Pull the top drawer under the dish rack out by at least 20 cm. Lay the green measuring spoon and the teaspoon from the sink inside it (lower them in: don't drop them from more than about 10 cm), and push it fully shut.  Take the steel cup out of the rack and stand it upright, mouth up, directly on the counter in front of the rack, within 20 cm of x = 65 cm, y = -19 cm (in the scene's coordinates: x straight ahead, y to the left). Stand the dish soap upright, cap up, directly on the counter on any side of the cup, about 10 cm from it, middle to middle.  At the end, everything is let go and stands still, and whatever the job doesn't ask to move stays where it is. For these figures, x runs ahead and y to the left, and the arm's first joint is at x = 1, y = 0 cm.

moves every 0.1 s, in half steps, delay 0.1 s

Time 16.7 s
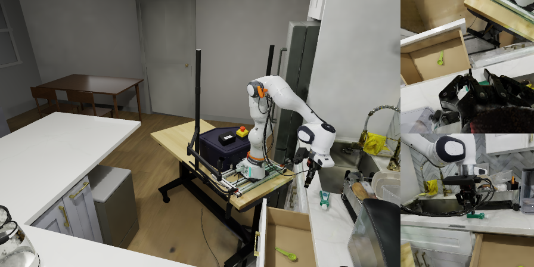C526 R645716536490599504550501587040e593607627

R579506609501490504500
R586506605503490503500
R588508600503490503500
R597508594503490503500
R602510590504490505500
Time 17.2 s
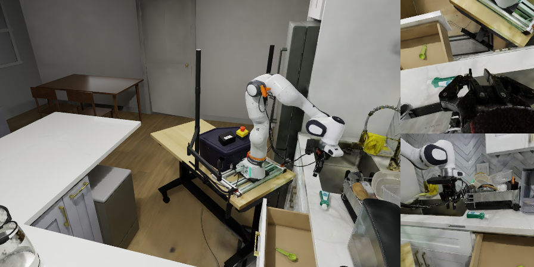C526 R668717562486599504541502591040e594606631

R609512581504490505500
R610512572504490505500
R612512572505490502500
R612510572505490502500
R610510568504490505500
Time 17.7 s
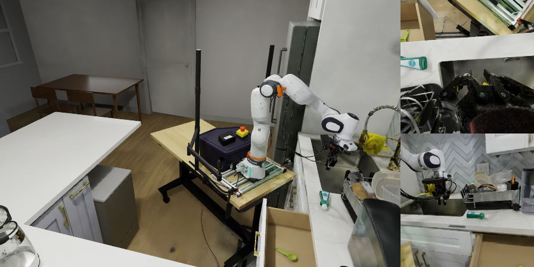C526 R696720581483598505532501595040e609607628

R608510567504490505500
R579508547503494503500
R550502531503496501500
R515498512
R505498509
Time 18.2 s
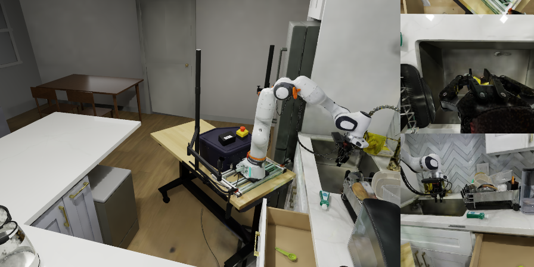C526 R714722591481598505526500596040e623610626

R499502503
hold
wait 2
R503508520506490498500
R509514535510480492500
R519528570517460483500
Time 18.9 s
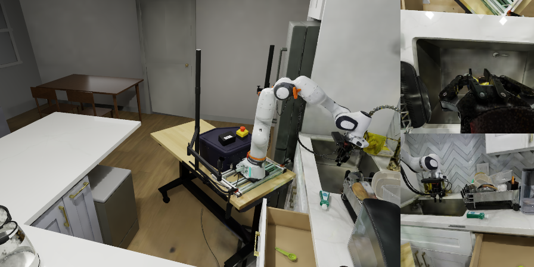C526 R715723595482598508519496598040e623610627

R523538592523444476500
R524542606529438474500
R527542601529436474500
R528540598529436474500
R529542600529436474500
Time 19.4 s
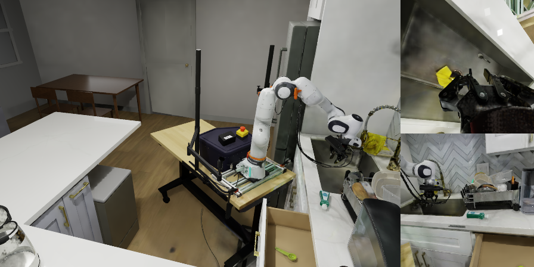C526 R721733620494597525460475588040e625610629

R527542601531436474500
R525542597531436474500
R521548592529436474506
R520556589529436474506
R509570576531436474508
